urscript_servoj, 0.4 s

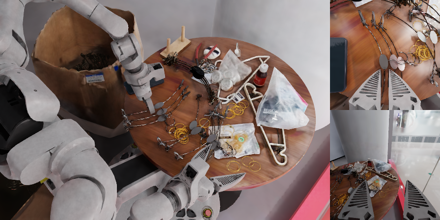R joints -163 -33 19 -164 34 -15 -28, 369 -265 212, 93 -1 -36, 0 -100 2, 119. L joints -20 52 131 -117 -137 31 39, 423 142 26, 13 -15 -98, -33 -94 10, 21. Camera -78 -486 1104, 40 44 -80, 73 -68 0
servoj([-2.8372, -0.5753, 0.3389, -2.8653, 0.5951, -0.2572, -0.4894]) # right
rq_move(3) # right
servoj([-0.3440, 0.9147, 2.2944, -2.0449, -2.3858, 0.5440, 0.6780]) # left
rq_move(210) # left

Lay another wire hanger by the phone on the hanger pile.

rq_move(255) # left
